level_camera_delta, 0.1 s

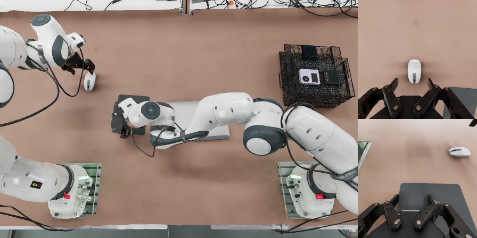R -295 1016 320, -54 84 11, 10 -6 99, 88. L -490 936 565, 0 100 -1, 100 0 0, 88. Camera 1022, -1 95 32, 100 1 0

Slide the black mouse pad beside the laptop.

R517510516499504497500 L500500500500500500500
